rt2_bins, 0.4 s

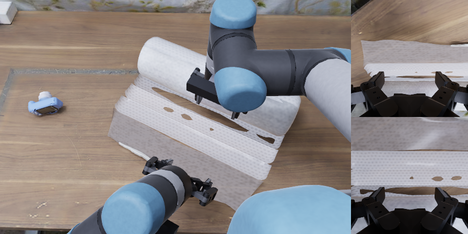R 559 -97 120, 0 0 -100, 47 88 0, 85. L 391 -28 116, 54 -30 -79, 48 88 0, 85. Camera 109 -3 790, 53 1 -85, 1 -100 0

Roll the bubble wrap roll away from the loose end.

0 128 128 128 128 128 128 0 128 128 128 128 128 128 0
